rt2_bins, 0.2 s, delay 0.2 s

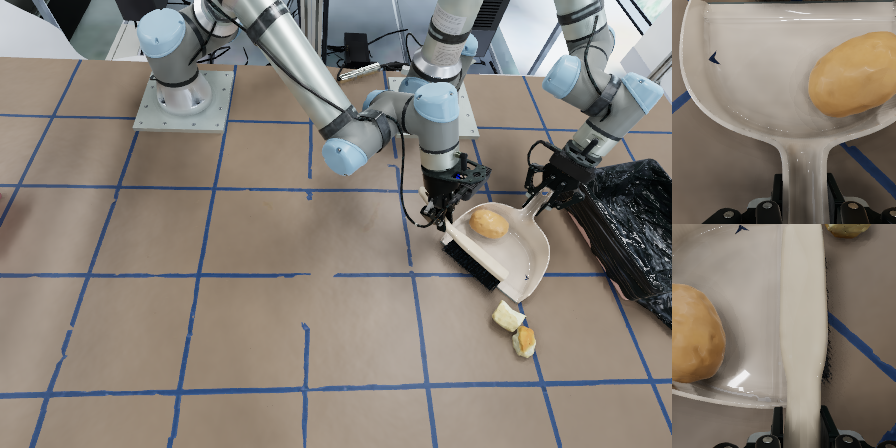R 450 312 69, 30 30 -91, 71 -71 0, 27. L 403 541 68, 29 -28 -92, -71 -71 0, 31. Camera 874 2 792, -50 7 -86, 3 100 6

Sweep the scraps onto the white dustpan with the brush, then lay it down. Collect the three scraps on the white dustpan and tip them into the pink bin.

0 128 128 128 128 128 128 255 128 128 128 128 128 128 255
